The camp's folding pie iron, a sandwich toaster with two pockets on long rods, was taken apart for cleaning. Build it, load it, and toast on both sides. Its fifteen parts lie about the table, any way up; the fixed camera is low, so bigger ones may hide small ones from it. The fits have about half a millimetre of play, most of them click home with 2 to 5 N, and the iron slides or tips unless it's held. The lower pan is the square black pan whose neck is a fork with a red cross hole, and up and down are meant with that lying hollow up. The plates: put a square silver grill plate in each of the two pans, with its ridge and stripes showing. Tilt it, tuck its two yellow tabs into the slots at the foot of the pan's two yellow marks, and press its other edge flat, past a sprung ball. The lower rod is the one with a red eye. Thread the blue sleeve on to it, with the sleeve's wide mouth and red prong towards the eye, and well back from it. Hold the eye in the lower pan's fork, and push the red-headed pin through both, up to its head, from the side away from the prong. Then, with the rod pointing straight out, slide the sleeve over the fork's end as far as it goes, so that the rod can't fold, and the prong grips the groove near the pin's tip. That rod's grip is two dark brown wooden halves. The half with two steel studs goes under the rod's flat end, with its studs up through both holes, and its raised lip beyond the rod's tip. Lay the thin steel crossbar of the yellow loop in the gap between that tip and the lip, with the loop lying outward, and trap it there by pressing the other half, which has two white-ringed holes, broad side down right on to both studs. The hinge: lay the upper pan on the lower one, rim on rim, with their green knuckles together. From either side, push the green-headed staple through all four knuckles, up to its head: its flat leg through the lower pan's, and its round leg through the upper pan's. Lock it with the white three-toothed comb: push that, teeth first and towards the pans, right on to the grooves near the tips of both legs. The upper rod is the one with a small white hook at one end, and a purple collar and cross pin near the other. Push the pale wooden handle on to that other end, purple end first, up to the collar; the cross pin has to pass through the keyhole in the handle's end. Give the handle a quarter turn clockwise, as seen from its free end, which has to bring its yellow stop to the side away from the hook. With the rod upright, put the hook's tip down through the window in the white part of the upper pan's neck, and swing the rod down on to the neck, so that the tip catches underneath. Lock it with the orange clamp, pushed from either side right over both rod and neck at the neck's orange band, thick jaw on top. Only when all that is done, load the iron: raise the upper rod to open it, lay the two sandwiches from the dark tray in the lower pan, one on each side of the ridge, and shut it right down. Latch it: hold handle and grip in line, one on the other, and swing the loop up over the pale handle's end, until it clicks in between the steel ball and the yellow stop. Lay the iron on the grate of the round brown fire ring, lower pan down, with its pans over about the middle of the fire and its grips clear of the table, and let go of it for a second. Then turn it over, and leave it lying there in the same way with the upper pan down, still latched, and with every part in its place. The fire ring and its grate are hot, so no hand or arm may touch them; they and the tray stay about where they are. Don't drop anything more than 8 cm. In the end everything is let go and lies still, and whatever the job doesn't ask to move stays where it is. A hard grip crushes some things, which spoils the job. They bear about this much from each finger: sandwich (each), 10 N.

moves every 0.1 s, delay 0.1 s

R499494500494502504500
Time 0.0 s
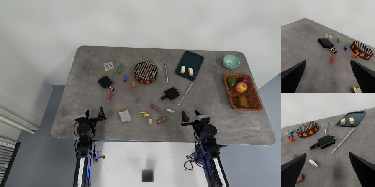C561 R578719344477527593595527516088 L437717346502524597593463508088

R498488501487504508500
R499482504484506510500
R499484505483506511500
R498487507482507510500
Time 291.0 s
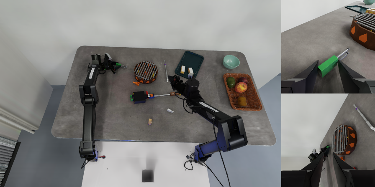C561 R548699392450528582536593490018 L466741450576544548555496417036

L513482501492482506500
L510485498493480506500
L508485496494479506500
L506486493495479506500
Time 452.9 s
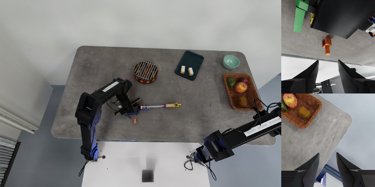C561 R649680311536590524554501416033 L495729337538582457586487550036

L500501499510519508500
L500500500511519508500
L500499502511519508500
L500499502510519508500
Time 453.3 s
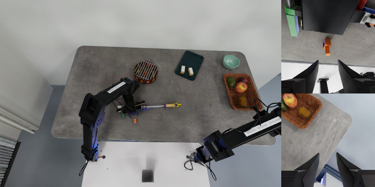C561 R649680311536590524554501416033 L496729337520590461596490527036

L501500502510519508500
L501503501509516506500
L500506501507513505500
L500508502506511505500
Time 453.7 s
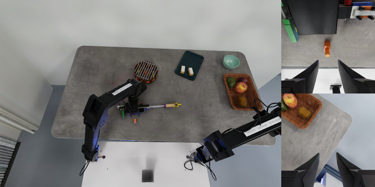C561 R649680311536590524554501416033 L497729337506595468600496505036

L501507501505509504500
L501503501504505502500
L500501502502502501500
L499500502
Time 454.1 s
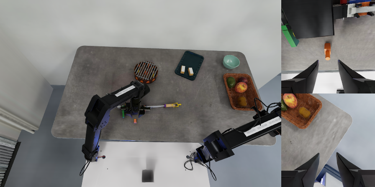C561 R649680311536590524554501416034 L497731337499596472600499496036

L500499502
L500499502
hold
hold
hold
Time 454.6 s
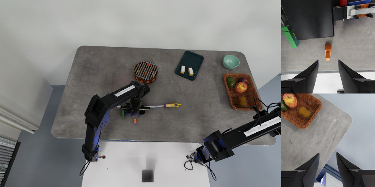C561 R649680311536590524554501416034 L497731337499596473600500495036

L500506498501499500500
L500511496
L500512496502498500500
L501508499503498499500
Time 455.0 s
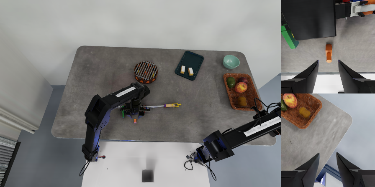C561 R649680311536590524554501416034 L496734336498596473600501495036

L502506499503498499500
L502505499503498499500
L502506499
L501506500
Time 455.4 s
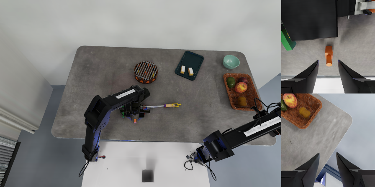C561 R649680311536590524554501416034 L496737335498597475600501496036

L501504501
L501502501501499499463
L501500501501499499463
L501499500500499500476
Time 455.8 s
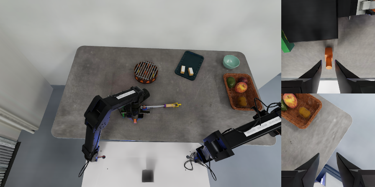C561 R649680311536590524554501416034 L497739335499597476600500497017

L501499500500499500490
L500499500500499500490
L500500500500499500490
hold
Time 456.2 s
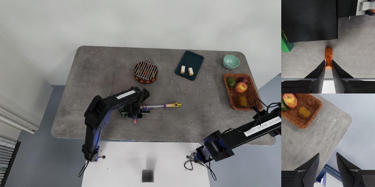C561 R649680311536590524554501416034 L497739335499597476600500497010

hold
hold
hold
R499502515501501502540 L501492502502501500490
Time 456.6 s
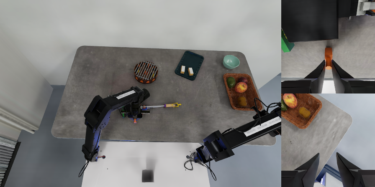C561 R649680311536590524554501416034 L497739335499597476600500498010

R498503530503501505540 L501485503503501501490
R497503538504503508540 L501480504505502502490
R495504538504504508523 L501480505507503503490
R492505537503505508511 L501480507509503504490
